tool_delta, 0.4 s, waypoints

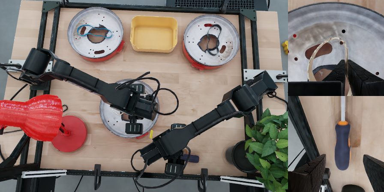R 150 935 -19, 30 92 -24, 18 19 96, 48. L -6 933 142, 26 96 -3, -5 -2 -100, 3. Camera 1012, 1 98 22, 100 -1 0

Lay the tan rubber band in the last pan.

R500500500500500500500 L498500505500500499497
